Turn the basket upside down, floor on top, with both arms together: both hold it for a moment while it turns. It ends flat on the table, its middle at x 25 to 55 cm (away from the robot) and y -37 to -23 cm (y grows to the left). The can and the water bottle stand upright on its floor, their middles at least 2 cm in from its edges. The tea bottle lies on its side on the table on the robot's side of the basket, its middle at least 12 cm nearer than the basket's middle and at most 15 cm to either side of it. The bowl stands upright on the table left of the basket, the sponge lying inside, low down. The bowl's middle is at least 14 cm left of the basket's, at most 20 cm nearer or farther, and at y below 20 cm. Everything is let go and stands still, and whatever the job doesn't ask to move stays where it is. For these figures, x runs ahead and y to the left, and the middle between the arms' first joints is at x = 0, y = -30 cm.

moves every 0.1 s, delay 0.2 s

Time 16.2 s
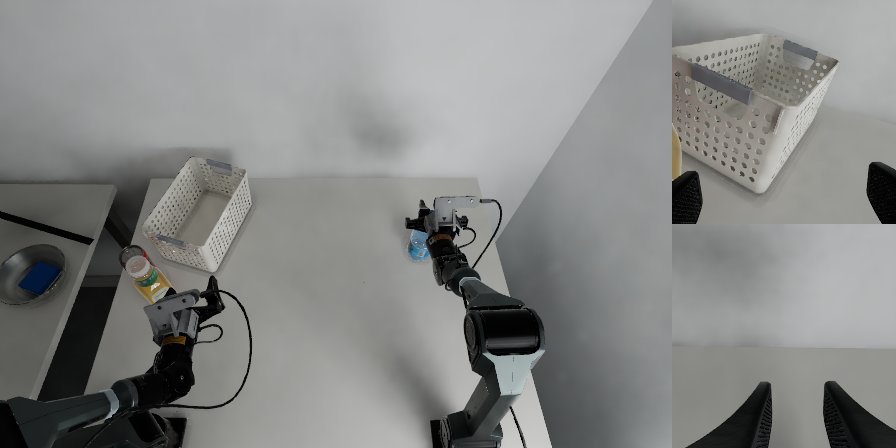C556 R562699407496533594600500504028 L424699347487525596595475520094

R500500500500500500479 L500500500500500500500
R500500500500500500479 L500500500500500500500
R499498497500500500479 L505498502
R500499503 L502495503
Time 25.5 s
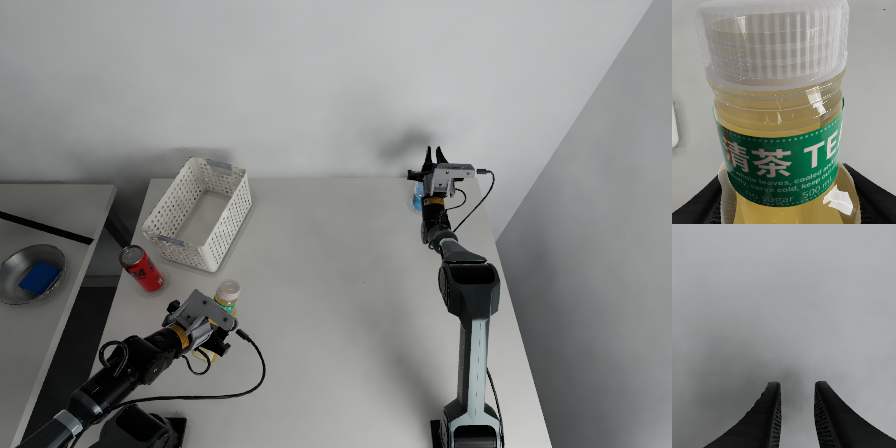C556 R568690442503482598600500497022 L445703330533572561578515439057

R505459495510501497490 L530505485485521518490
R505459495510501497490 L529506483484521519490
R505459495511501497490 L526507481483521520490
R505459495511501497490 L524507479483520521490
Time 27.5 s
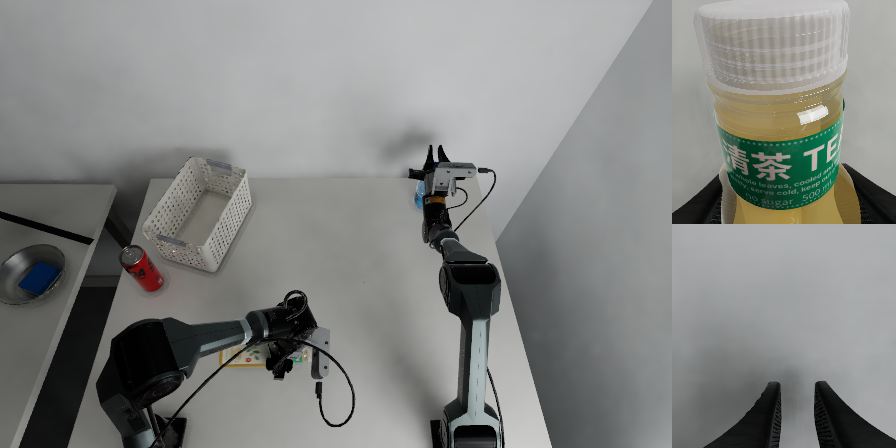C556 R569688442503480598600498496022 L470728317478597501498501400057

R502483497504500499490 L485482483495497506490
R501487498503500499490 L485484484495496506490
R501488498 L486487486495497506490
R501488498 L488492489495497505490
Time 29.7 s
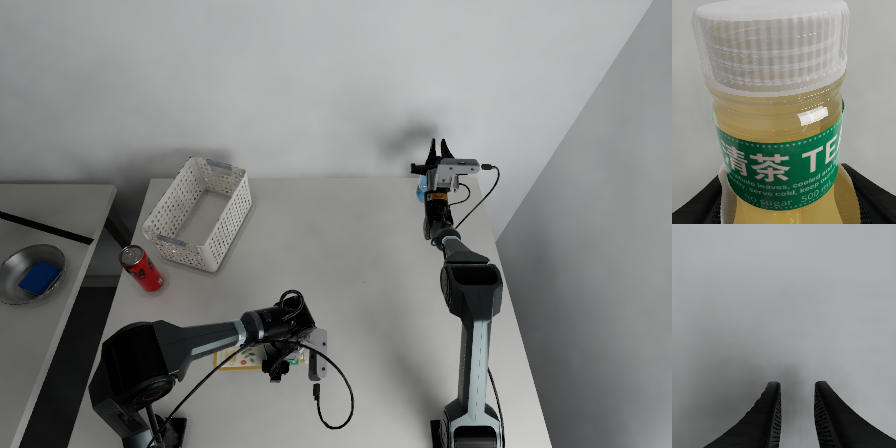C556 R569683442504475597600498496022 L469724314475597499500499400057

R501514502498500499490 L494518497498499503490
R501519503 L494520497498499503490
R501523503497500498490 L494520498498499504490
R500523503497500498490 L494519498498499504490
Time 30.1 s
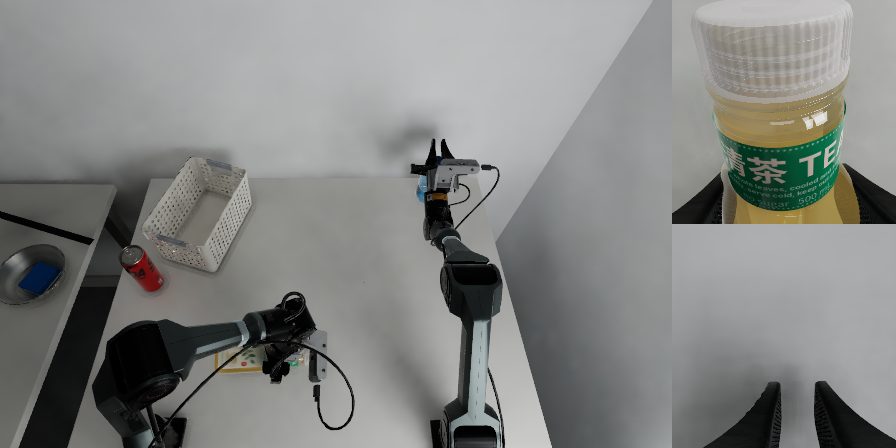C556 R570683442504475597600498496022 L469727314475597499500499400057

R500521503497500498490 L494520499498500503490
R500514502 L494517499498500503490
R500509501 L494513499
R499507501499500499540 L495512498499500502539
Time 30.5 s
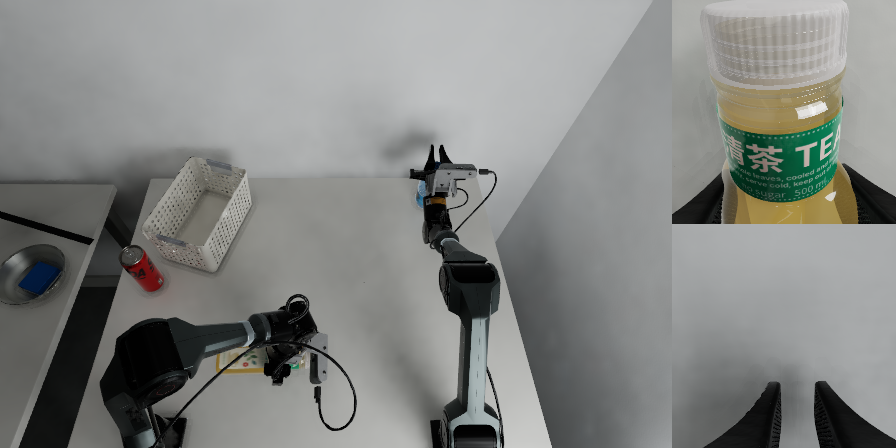C556 R570689442504478597600497495022 L469730314474597498500498400056

R499506501499500499540 L495512498499500502540
R500507501499500499540 L494511499499500502532
R500511501498499500540 L493510498498500503512
R499512501497499500529 L493509498498500503500
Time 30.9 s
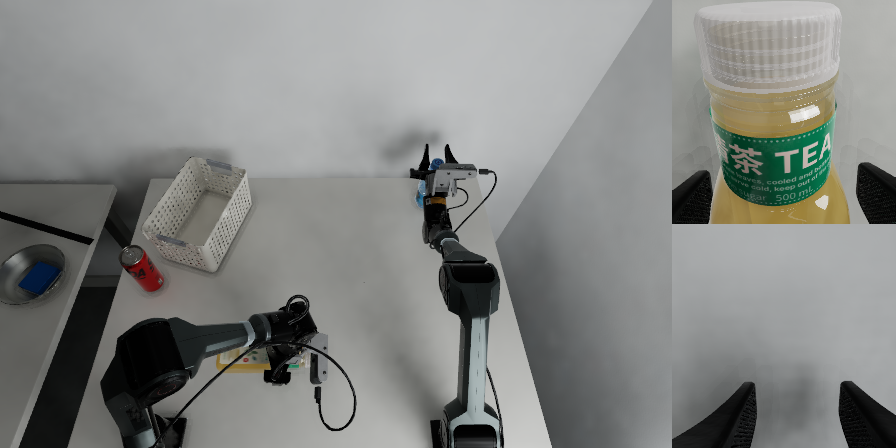C556 R570688442504476597600497495057 L469731314475597498500498400088

R500513502497500500514 L493509498498500503500
R500514502496500500500 L494509498498500503500
R500514502496500500500 L493509498498500503500
R500514502496500500500 L493509498498500503500
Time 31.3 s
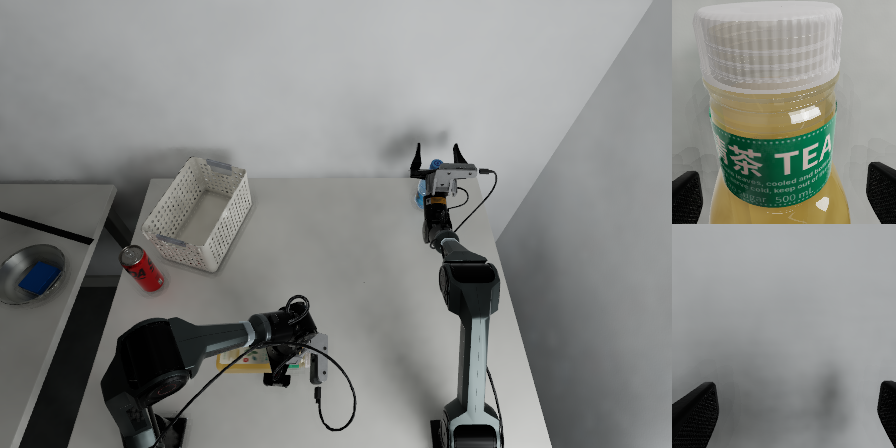C556 R570687442504475597600496495093 L469731314475597498500498400094

R499514502496499500500 L494509498498500503500
R499517489495500500500 L497497499500500501500
R499519477494500500500 L500485499501500500500
R496520458491499503500 L504466500503500497500
R493520445489498505500 L508451501504500495500
R485514450483494514500 L494449507505494491500
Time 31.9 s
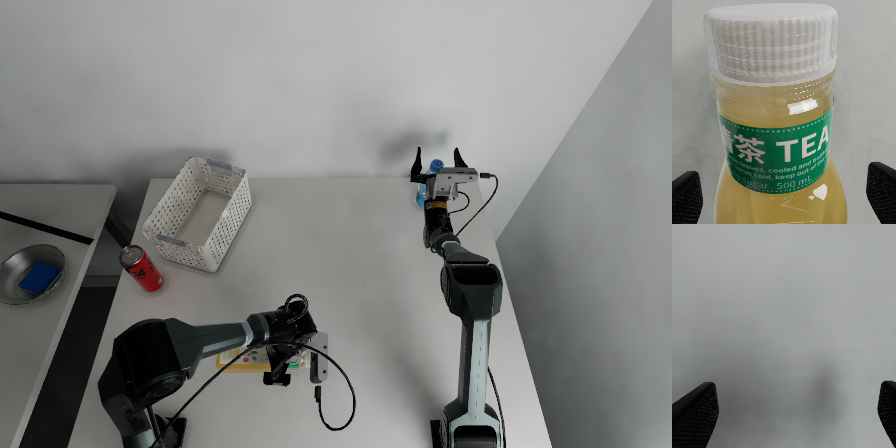C556 R570688437504477597600496495093 L469728314476597499500499400094

R477510461479492523500 L478452513505487487500
R471509472476491529500 L459463523504478487500
R469514476473491531500 L448474529502472488500
R469519477471493532500 L447483533500469489500
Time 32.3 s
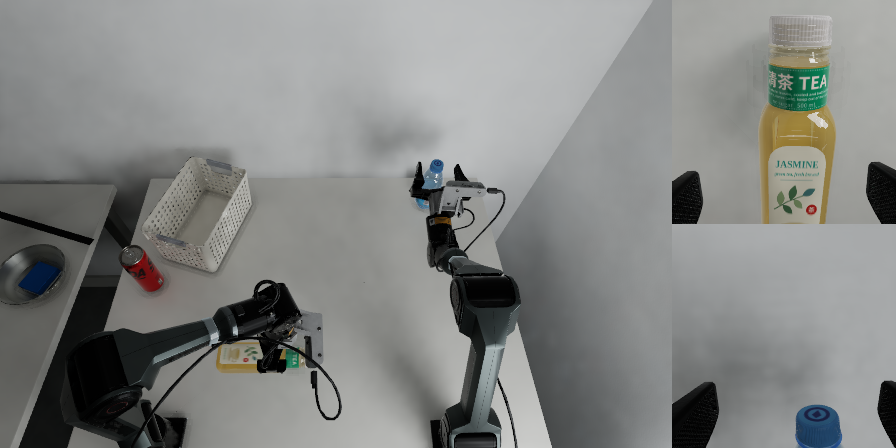C556 R566684421501489599599511500093 L468710319489599506509507401094

R469522476470494533500 L451487537500469489500
R467522475470496533500 L454489541500469489500
R467522474470497533500 L455489546501469489500
R466522474470499532473 L454488552503469488500
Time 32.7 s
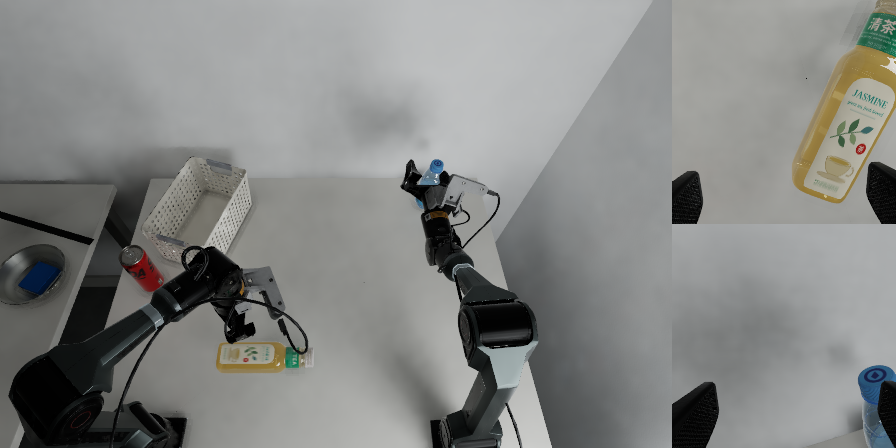C556 R556678413494510599589545501093 L450701330500600508545507411094

R466520475470500532473 L453489555504470488500
R465518474469501531486 L455490561505473487500
R465518473468503530500 L458490566507476487500
R465518473467503528500 L459490570508480488500
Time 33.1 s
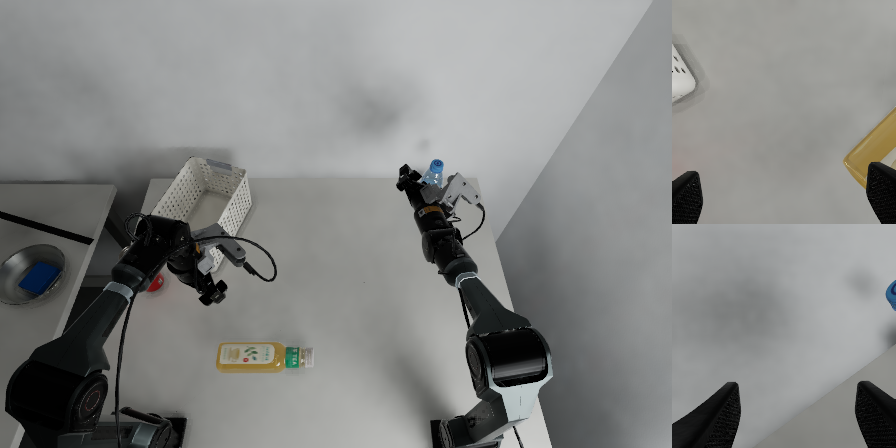C556 R547675404486529595567573487067 L433694346507599513574503433094

R465519472466504528500 L459491572510482489500
R465520471465503526500 L457493572511485490473
R464520470464503527500 L455494571512486491473
R463519469462503525500 L454496570513488492485
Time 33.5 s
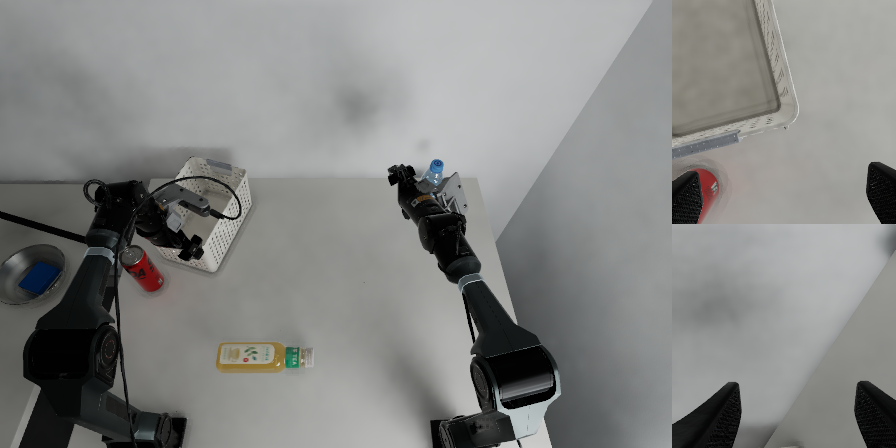C556 R536669396477547586539585464067 L418690368512597523589500454087

R461519468461502525500 L454497569514489492500
R463521469462501521500 L461496564515492494500
R465527472462500518500 L467494559516494495500
R471533479466499513500 L477492548515497496500
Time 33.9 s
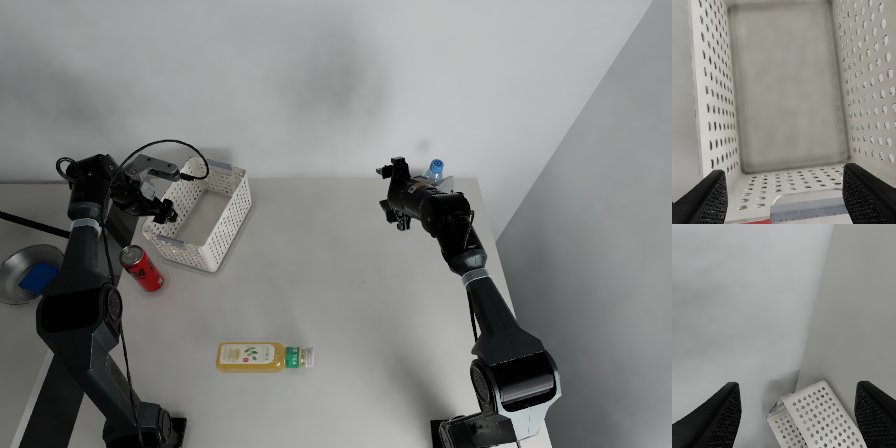C556 R526661386465559573512580441067 L401690389514593533594498467066

R476535483470498509500 L485489539514498497500
R483537489477498505500 L493488527511499497500
R487538493481498502500 L498486519510499497500
R490538496484498500500 L502486513509499497500
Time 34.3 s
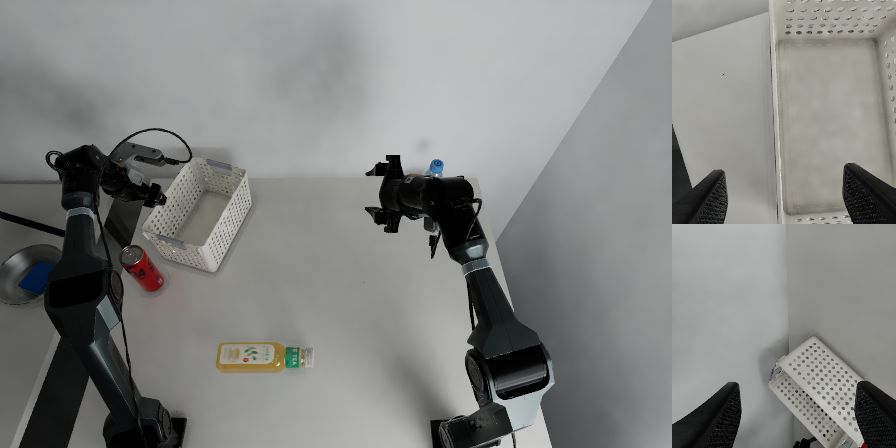C556 R520659380456566561500567426067 L393692401514590540596498470066

R491538497484498500500 L503486511508500498500
R491538497484498500500 L502486511508500498500
R491538497485498500500 L502486511508499498500
R491538497485498500500 L502487511509499498500
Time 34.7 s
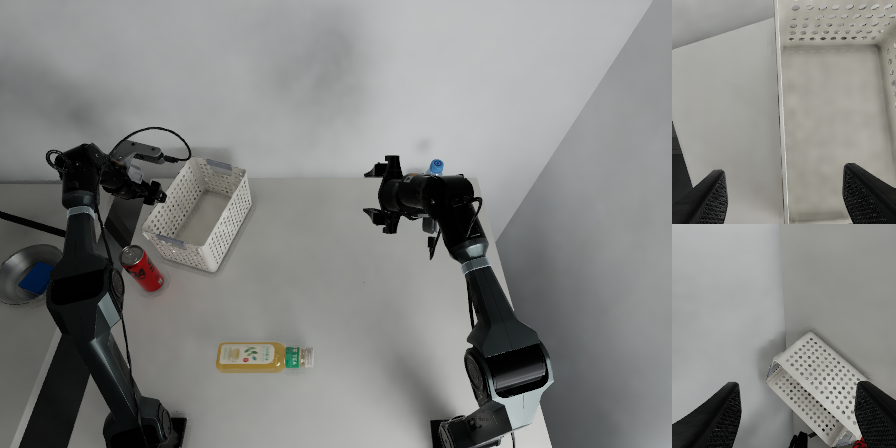C556 R519659380455567559499566425067 L393692402515590541595498470066

R491538497485498500500 L502487511509499498500
R491538497485498500500 L502487512508499498500
R491538497485498500500 L502485512509499498500
R491538497485498500500 L501484512509499498500
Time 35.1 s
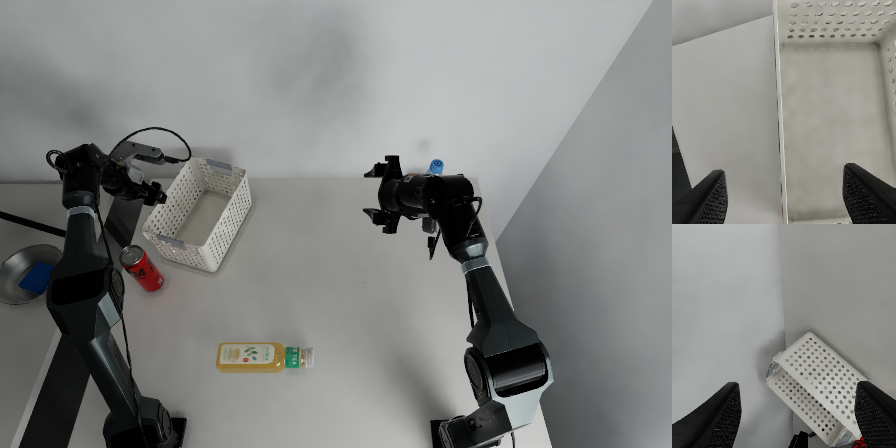C556 R519659380455567559499566425067 L393693402515590540595498470066

R493533497487498499500 L501486512509500498500
R495523497491499499500 L502486512509500498500
R497512497495499500500 L502486512509499498500
R498506497497499500500 L502486512509499498500
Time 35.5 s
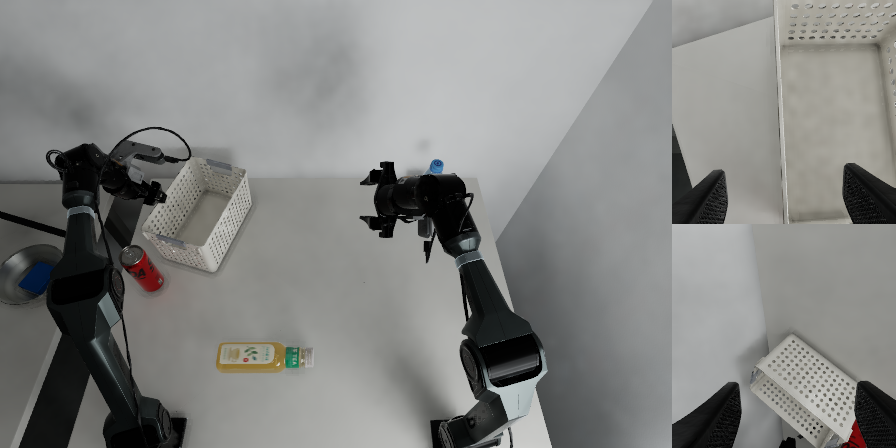C556 R518666380455572552500558419067 L393692402515590541595498470066

R499505497 L502486512509499498500
R499505497 L502486512509499498500
R499505497 L502485512509499498500
R499505498 L502486512509499498500
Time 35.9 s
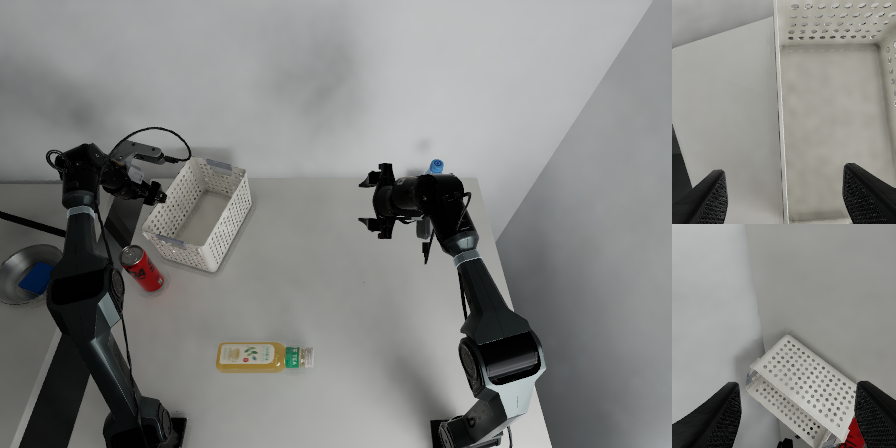C556 R517667379454573551500557418067 L393692402515590541595498470066

R499505498 L501487510508499498500
R499505498 L501487509507499499500
R499504498 L500488508507499499500
R499504497 L500488508507499499500
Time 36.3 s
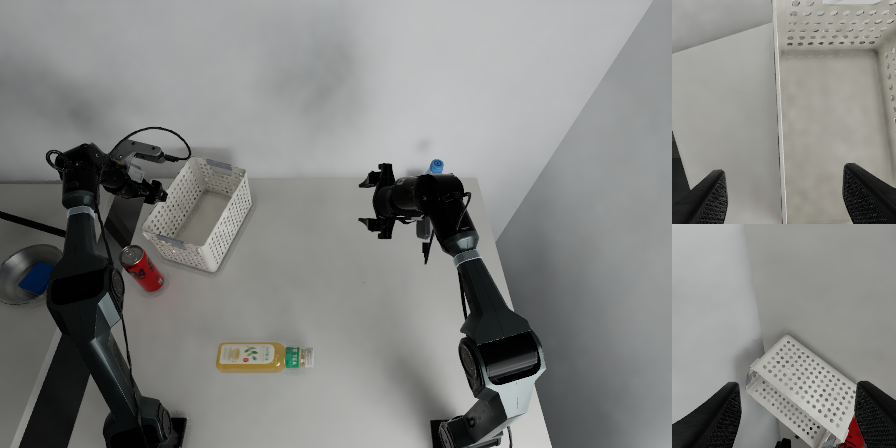C556 R517667379454573551500557418067 L393692403516589542595497470066

R500503498 L500488508507500499500
R500502498 L500488509507499499500
R500502498 L500488509507499499500
R500502499 L502501512505499499500
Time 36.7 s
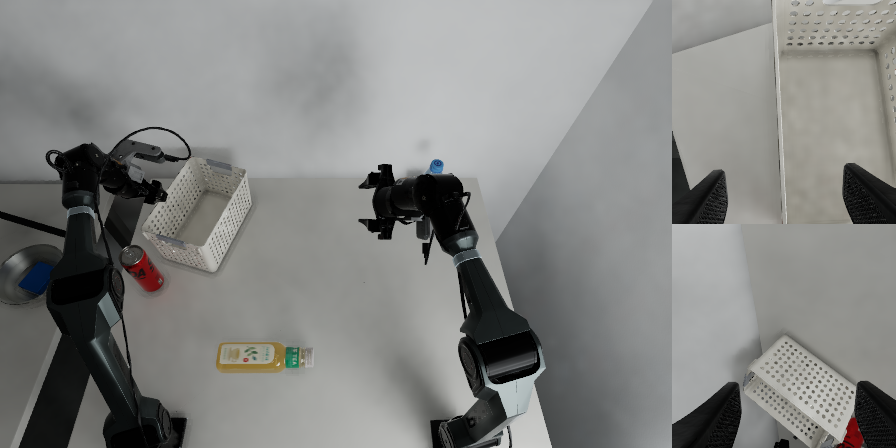C556 R517668379454574550500556417067 L393692403516589542595497470066

R500502499 L503514516503499499500
R500502498 L505526520502499499500
R500502499 L507534523501500499500
R500502499 L508531522
R500502498 L507524521504500500500
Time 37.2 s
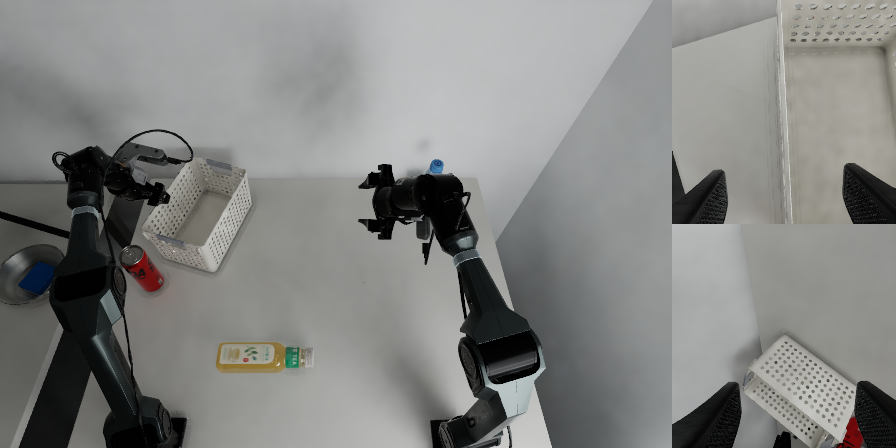C556 R517668379454574550500556417067 L393698405516590540595496471066

R500502499 L504510516505499501500
R500502499 L502499513506499501500
R500502499 L502493510506500501460
R500502499 L501492509506500500460
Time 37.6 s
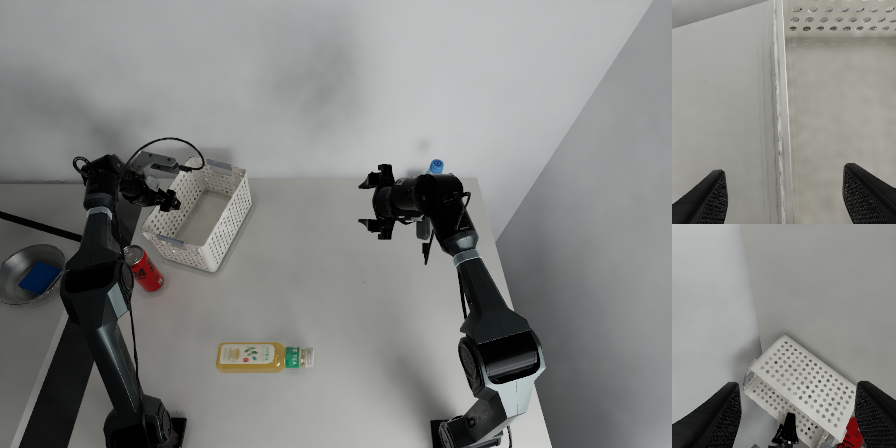C556 R517668379454574550500556417067 L395708408517591538595495470066

R500502499 L501492508505500500460
R500502499 L501492508505499500468
L501492508505499500481
L501491508505499500500
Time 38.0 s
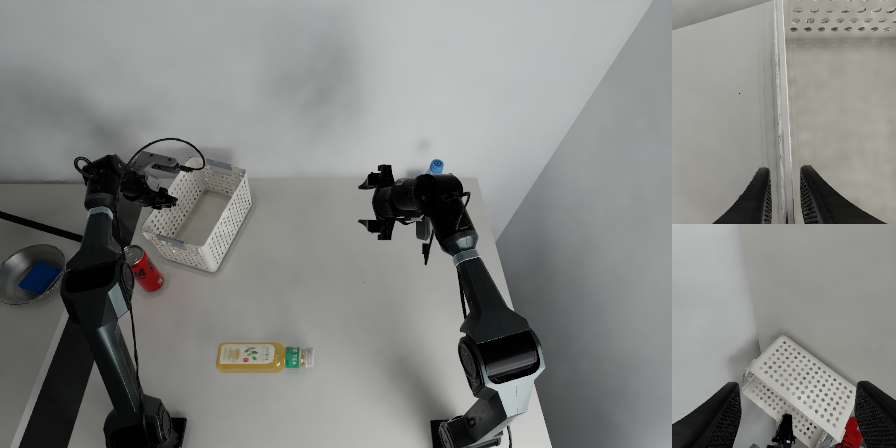C556 R517668379454574549501556417067 L395708408516591538595495470011

L501491508505500500500
L501491508505500500500
L510480510507499500498
L519469511509499500498
L532459510510500500498
L541450510511501500498
L551448506513508503498
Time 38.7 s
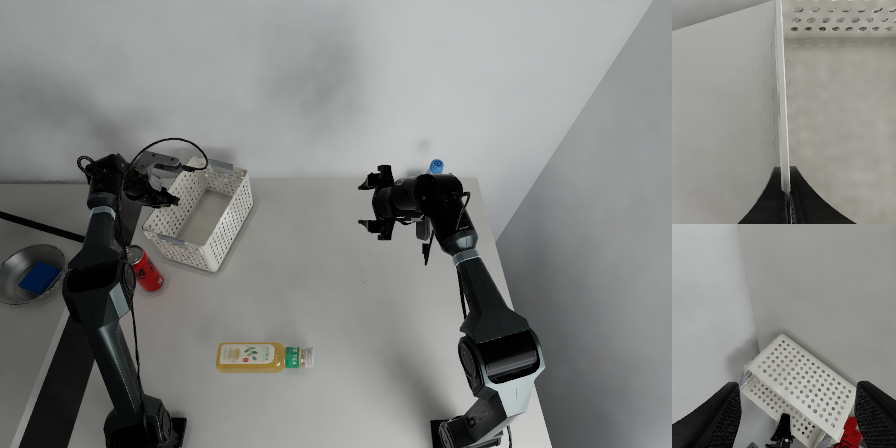C556 R517668379454574549501556417067 L398708409516591538595496470003

L557451501513514505498
L565458497514522508498
L570465495516528510498
L572468495518531511498
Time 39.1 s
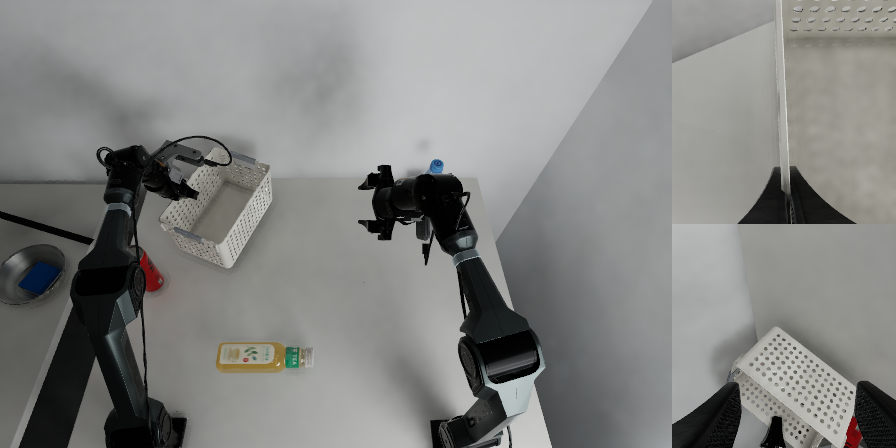C556 R517668379454574549501556417067 L413698408517590541592502460003

L573468496520532511498
L572467497522531510498
L571467498523531509498
L571466498525531509498
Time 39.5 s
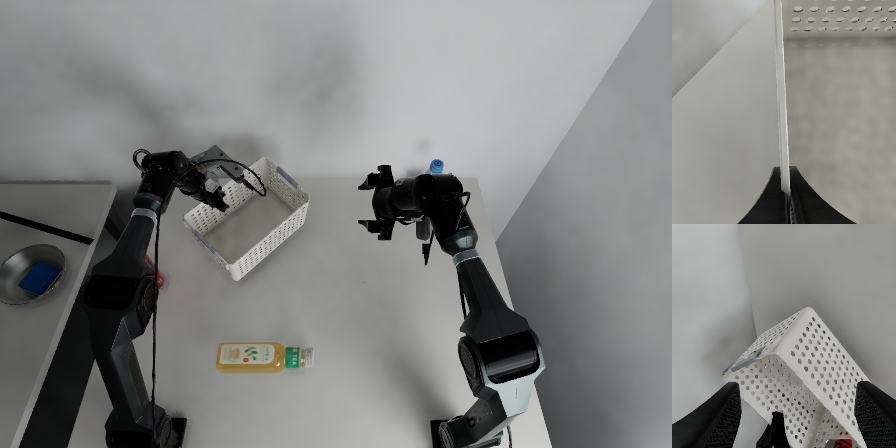C556 R517668379454574549501556417067 L437693402522588543570517430003

L572466498525531508498
L572465497526530507498
L573464497527529506498
L567464498526526504498
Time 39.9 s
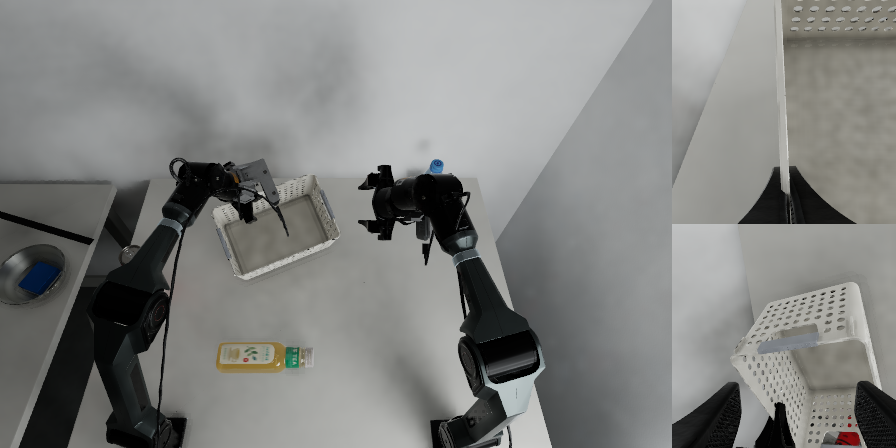C556 R517668379454574549501556417067 L459689397530583547536535414003

L561464499525523503498
L546466502522517500498
L536468505519512499498
L522470509515506496498
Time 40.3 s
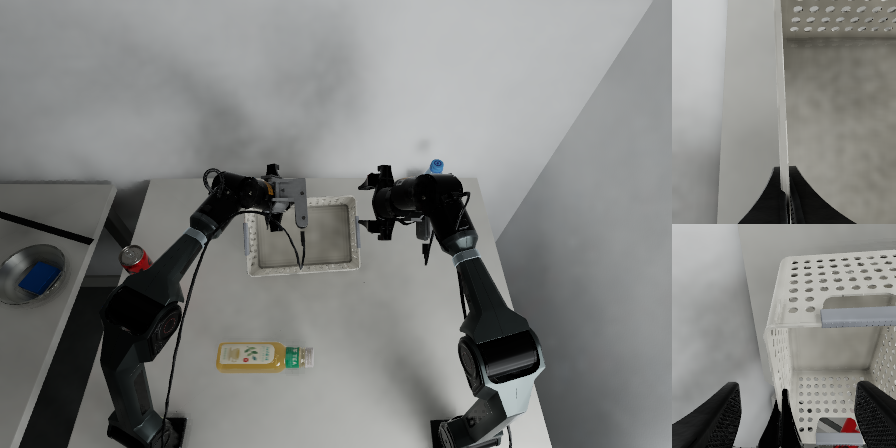C556 R517668379454574549501556417067 L480686393539578549505551414003

L513472511513502495498
L508474512511500494498
L507474512511499494498
L507475512510499494498
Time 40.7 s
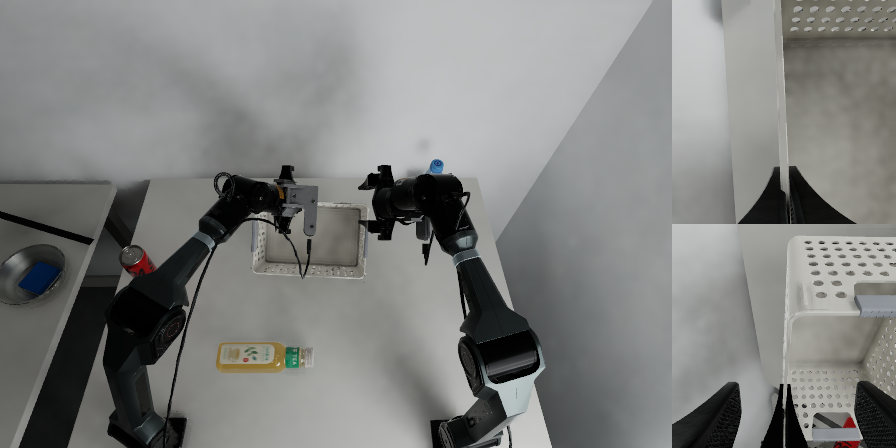C556 R517668379454574549501556417067 L485685391541576550496556417003

L507475512510499494498
L507475512510499494498
L507475512510499494498
L507474511510499494498
L506477510509499495498
L504482507507499496498
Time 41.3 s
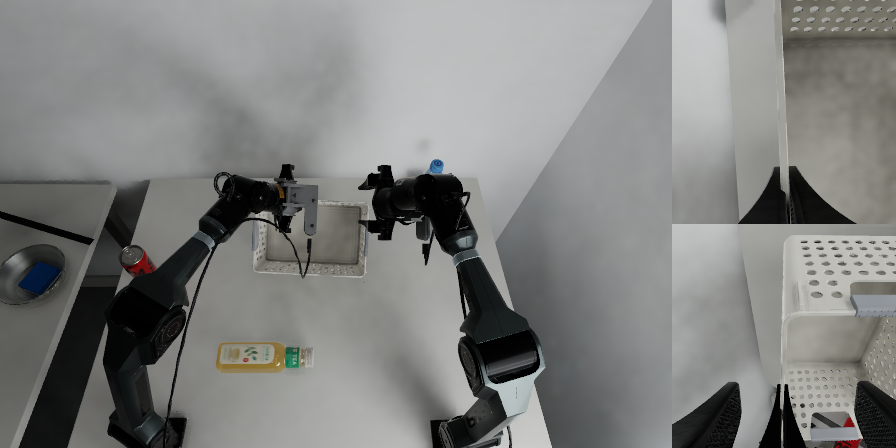C556 R517668379454574549501556417067 L485684392542575551497558418003

L504485505506500496498
L503485505506500496498
L503486505506499496498
L503487505505499496498
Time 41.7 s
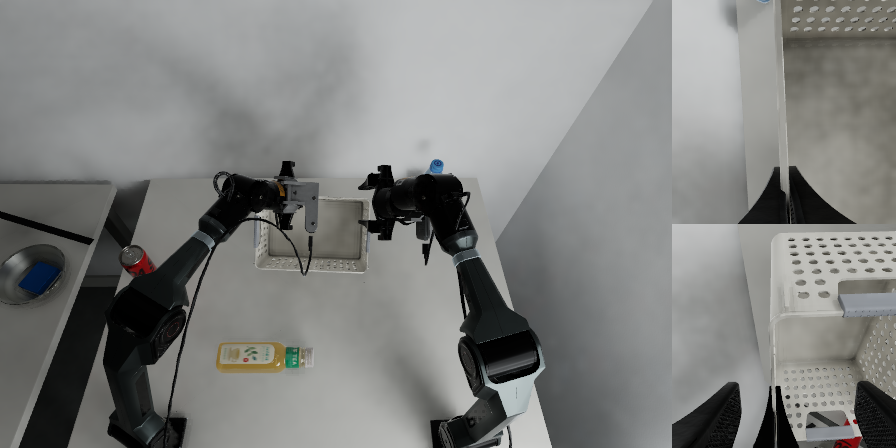C556 R517668379454574549501556417067 L486682393543573553497560420003

L503487504505499496498
L503487504505499496498
L503487504504499496498
L503487504504499496498
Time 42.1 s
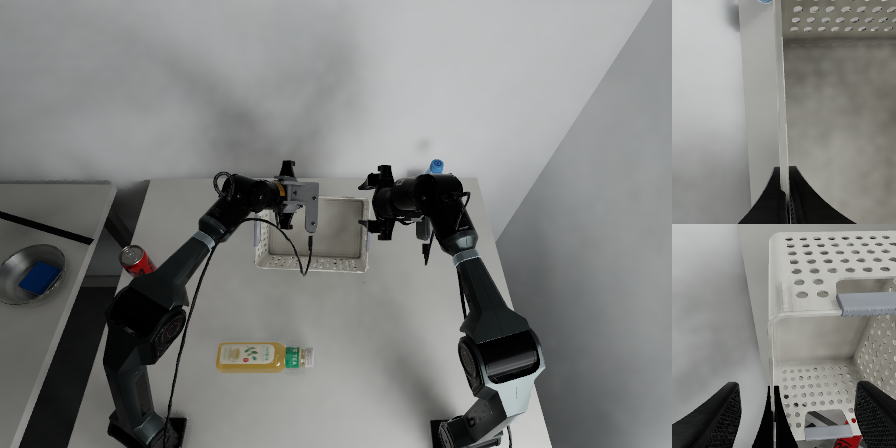C556 R517668379454574549501556417067 L486682393543573554497560420003

L503487503504499496498
L503487503504499496498
L503487504504499496498
L503487504504499496498
L502487503504499497498
L503487503504499496498
R496505508501500501500 L503487503504499496498
R492511517503500502500 L502487504504499496498
R486519528505500502500 L503487504504499496498
R482523536507500503500 L503487504504499496498
R479523534506500502500 L503487503504499497498
R478520528505499502500 L503487503504499496498
R480514521504499502500 L503487503504499496498
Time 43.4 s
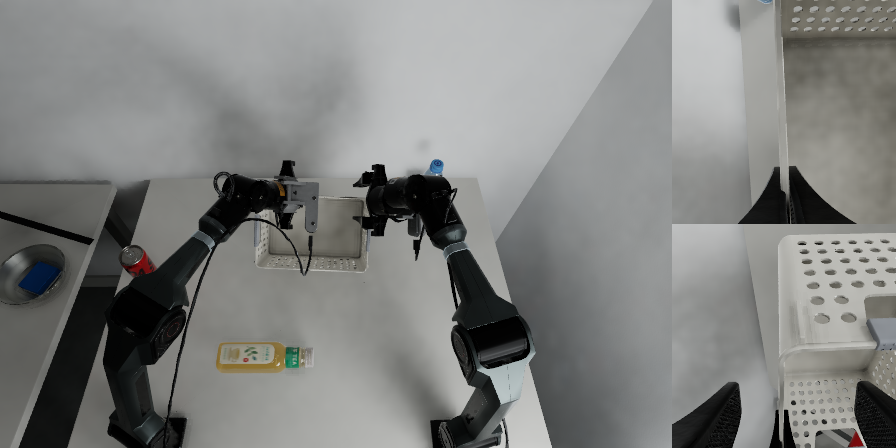C556 R514676387453572551500558418067 L486682394543573554497560420003

R482507517504499501500 L502487504504499496498
R487497511504500501500 L502487504504499496498
R491491506504500501500 L503487504504499497498
R494487503504500501460 L502487504504499497498
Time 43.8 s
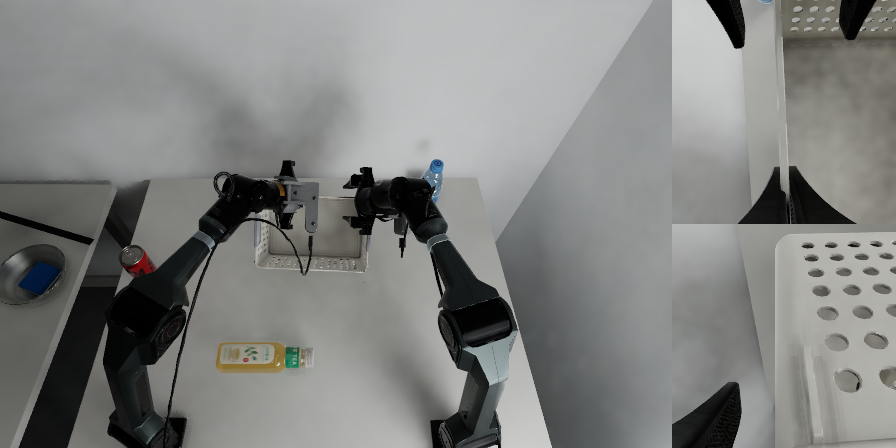C556 R509685393452572550500557418067 L486682394543573554497560420003

R496487502505500501460 L503487503504499496498
R496487501504500501460 L502488503504499497498
R496488501504500501468 L502488503504499497498
R497489500504500501481 L502488503504499496498
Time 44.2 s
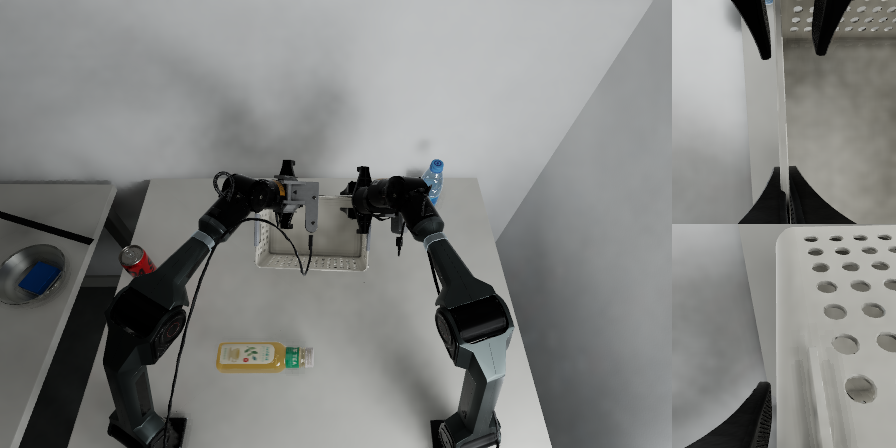C556 R508685394452572551500558418026 L486682394543572554497561421003

R496491498 L502486506505499496498
R496492497 L502486506506500497498
R496491497 L502486506506500497498
R497490493506499498498 L502485502510501496498
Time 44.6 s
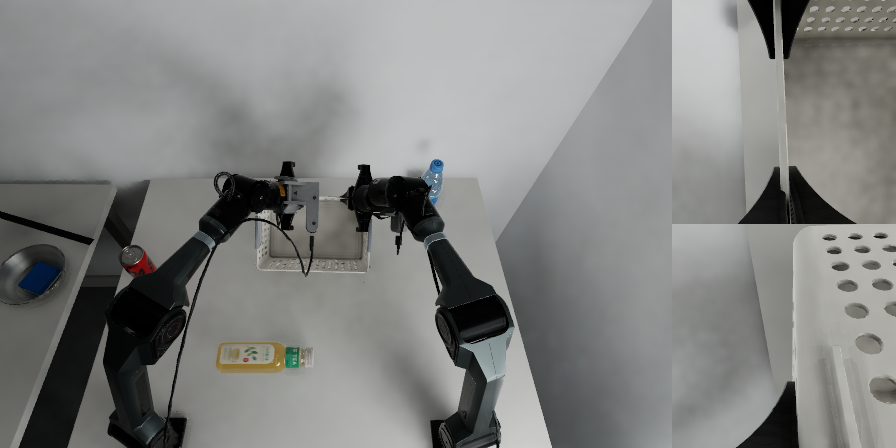C556 R508685396452570553498559419003 L486682393543573553499559419003

R497490490510500497498 L502484498514502495498
R498488485515501496498 L503483493519503494498
R499485483519502496498 L505480490523504493498
R500485481523501496498 L506481486527504494498
R500485480526500496498 L505482484530503495498
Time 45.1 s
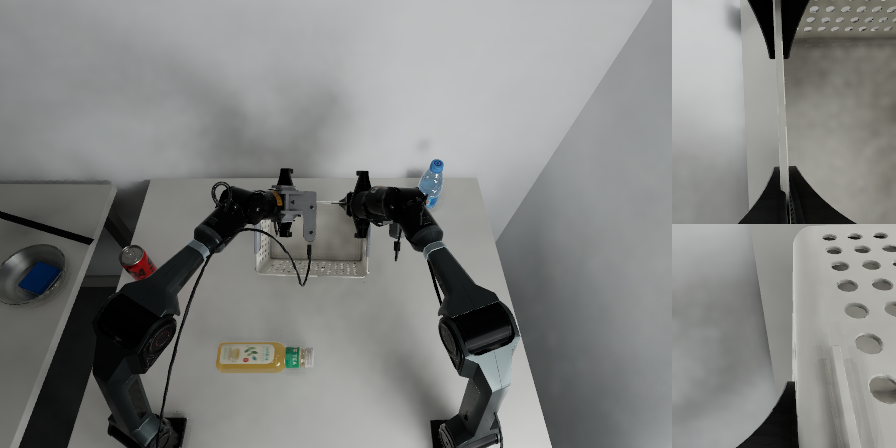C556 R508685392454568558498564424003 L486684390545569557499564423003

R499488478529499497498 L505486481532502497498
R498490477530499497498 L505489480534502498498
R497494476531498498498 L505493479535501499498
R496496476532497498498 L505496478536500500498
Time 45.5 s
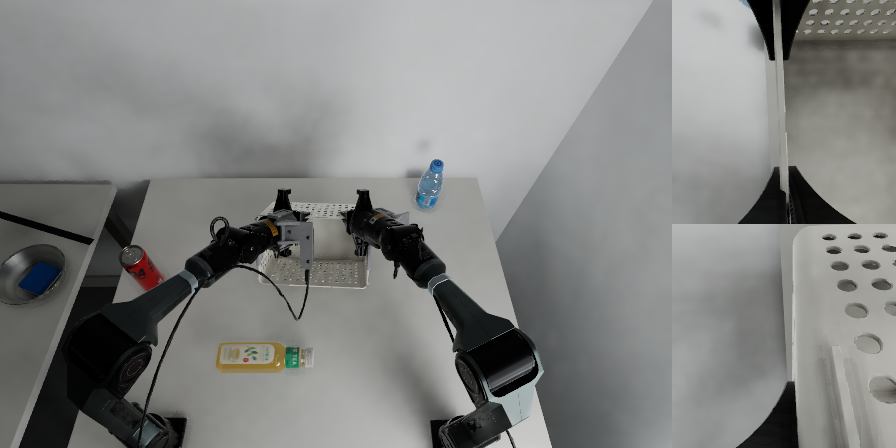C556 R508686384457555572500580439003 L486686382550553569500580439003

R495500476532496499498 L505501479535499502498
R494503476531494500498 L504505478534498503498
R493509477528493500498 L503511480531497503498
R492512478526492500498 L503516481528496503498
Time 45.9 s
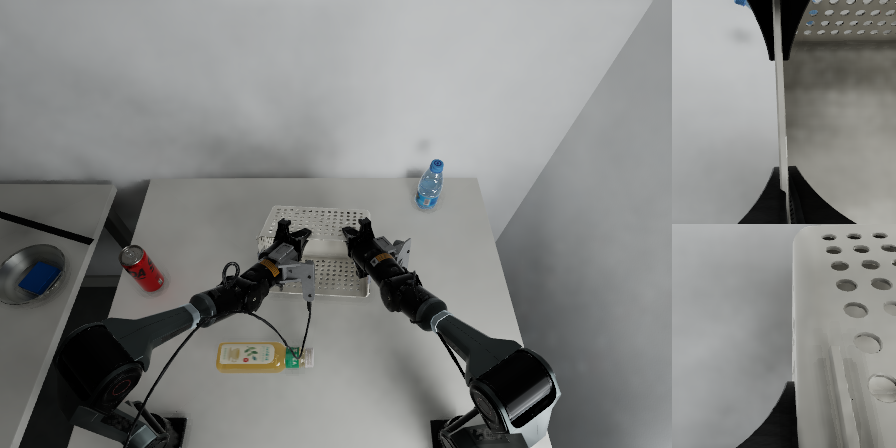C556 R509690376457533584500593464003 L487690373550531581501593464003

R491511482519492499498 L501515486521496503498
R490510485513491499498 L499514490515496504498
R489506490508492499498 L498510495509498503498
R488503493505493499498 L497507498507499503498
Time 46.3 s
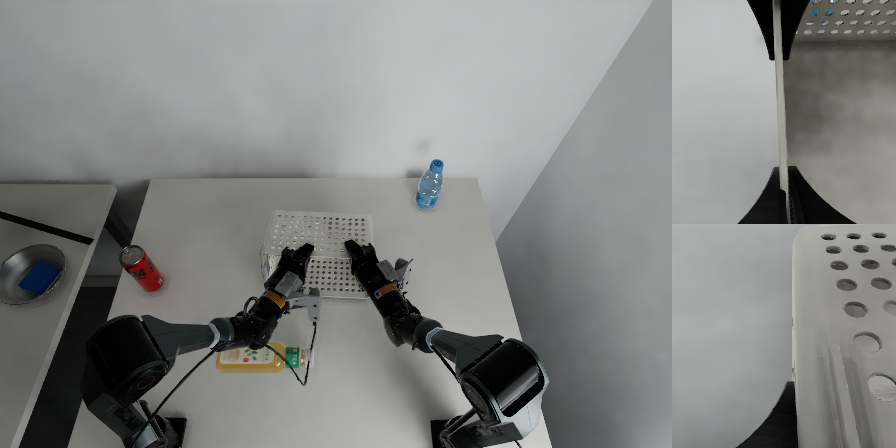C556 R511694370455513588501599486003 L489694367547512587501599486003

R488501494503494499498 L497505500505499503498
R488501494502494498498 L497504500504499503498
R488501494502494498540 L497504500504499503540
R488501494502494498540 L498504500504500503540
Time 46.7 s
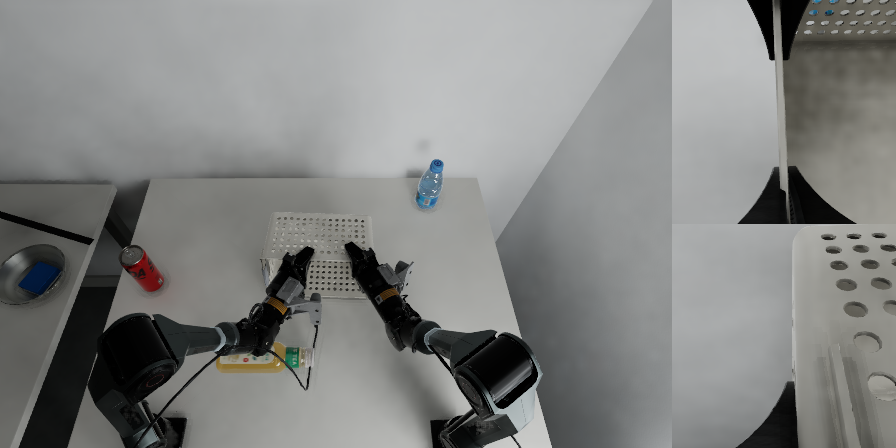C556 R511695370453509588500599490003 L489695367546509588501599490003

R488499495503495499540 L498504500504500503540
R489495496504495500532 L499502499504500502533
R489493496505495500519 L499502499504500502519
R489492497505495501507 L499502499504500501507
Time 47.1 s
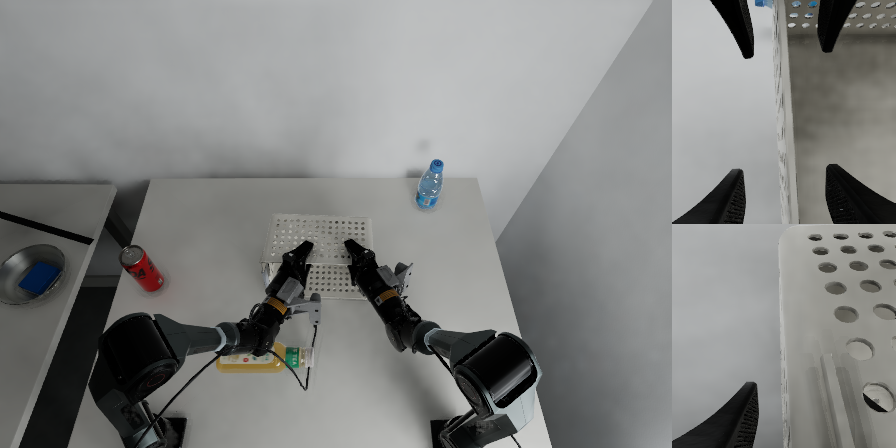C556 R510697369453513587503599487053 L488696367545509589499599490053

R490492497505496501500 L499502499504501501500
R490492497505496501500 L500502499504501501500
R490492497505496500500 L499501499504501501500
R496492487502495498500 L494501488500504503500
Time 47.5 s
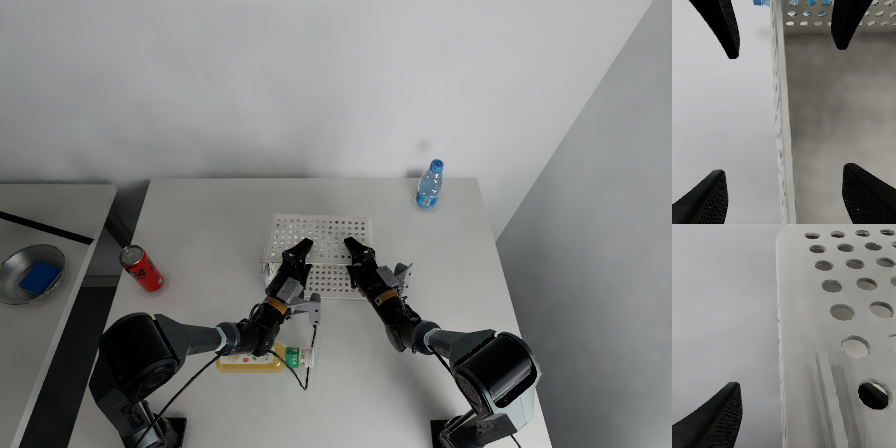C556 R510697369452513587503599487066 L488696367545510589498599490066

R502492477498494496500 L489501477496507506500
R510490464493493493500 L482501462491511509500
R516488456490493491500 L479502453487514512500
R521491458492494484500 L471495451488512506500
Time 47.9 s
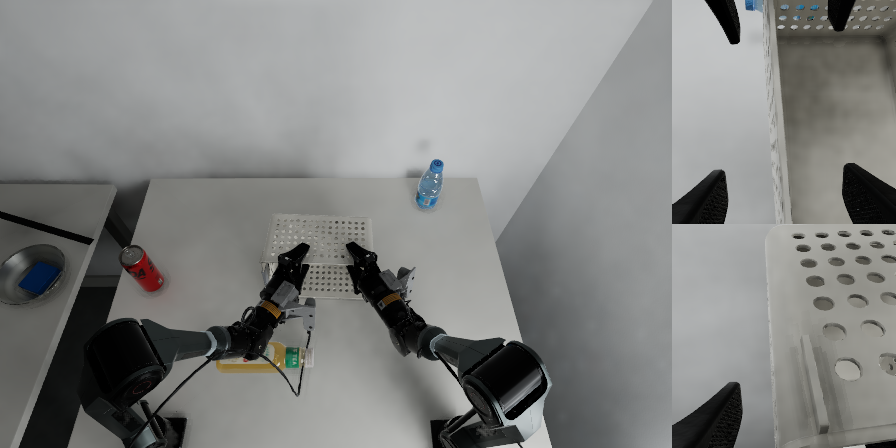C556 R512698364452519585505598481066 L485696362548515587495599485066

R524496463495494477500 L464490454489508500500
R525501475500492469500 L465493473485500492500
R526503484503491464500 L468499490479493486500
R526504494501489461500 L475507505474488485500
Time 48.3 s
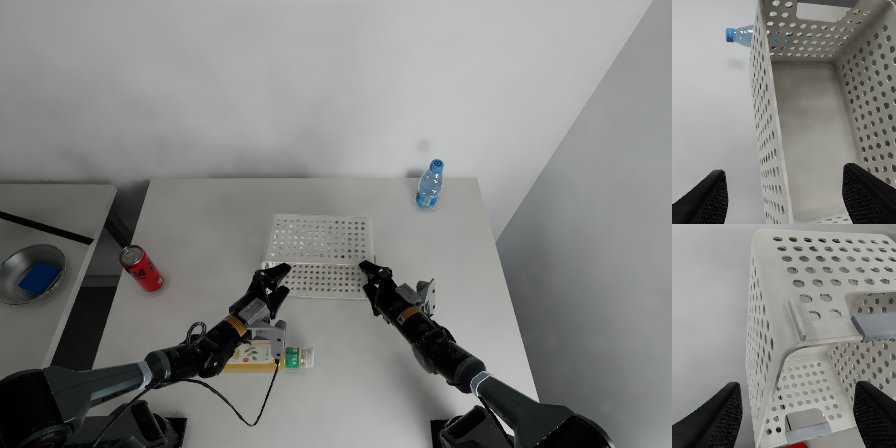C556 R521696350452537580522593470066 L475691346557529577492595471066

R524501501499488460500 L479511511472485485500
R520500504500485462500 L482512516469484486500
R517500505502482465500 L482513517465483487500
R513501505500480471460 L482515517467482485460
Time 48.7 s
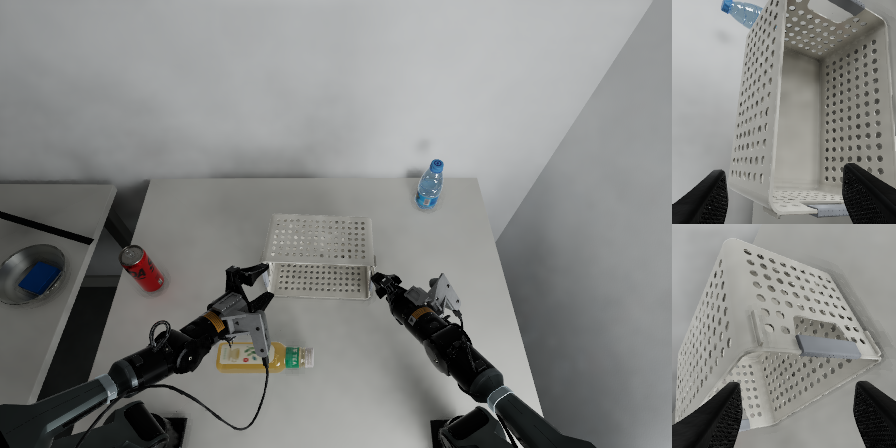C556 R530698346463558573559575470066 L467690345554540574513583445066

R510502506497479475460 L483517516470481484460
R511508506494479480460 L484521515470481483460
R513515505491480484469 L485521514469482482468
R509515506492478491481 L487519513468484480481
